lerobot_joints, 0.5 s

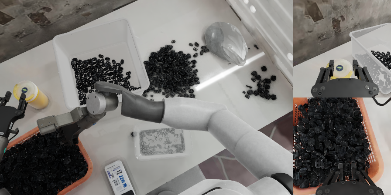R joints 46 -1 -59 -75 6 48 45, 404 216 130, 6 71 -71, 100 -8 0, 19. L joints -12 29 -8 -83 -19 16 -48, 578 272 211, 79 -59 -19, -60 -80 0, 40. Camera 163 24 1016, 25 -14 -96, -49 -87 0
{"right_j1.pos": 45.6, "right_j2.pos": -1.2, "right_j3.pos": -58.7, "right_j4.pos": -74.9, "right_j5.pos": 6.4, "right_j6.pos": 47.7, "right_j7.pos": 45.0, "right_grip.pos": 26, "left_j1.pos": -11.7, "left_j2.pos": 28.6, "left_j3.pos": -7.9, "left_j4.pos": -82.8, "left_j5.pos": -18.6, "left_j6.pos": 16.1, "left_j7.pos": -48.5, "left_grip.pos": 56}

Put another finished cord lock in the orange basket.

{"right_j1.pos": 47.7, "right_j2.pos": -3.3, "right_j3.pos": -61.3, "right_j4.pos": -70.8, "right_j5.pos": 9.8, "right_j6.pos": 46.3, "right_j7.pos": 41.9, "right_grip.pos": 0, "left_j1.pos": -11.7, "left_j2.pos": 28.6, "left_j3.pos": -7.9, "left_j4.pos": -82.8, "left_j5.pos": -18.6, "left_j6.pos": 16.1, "left_j7.pos": -48.5, "left_grip.pos": 55}
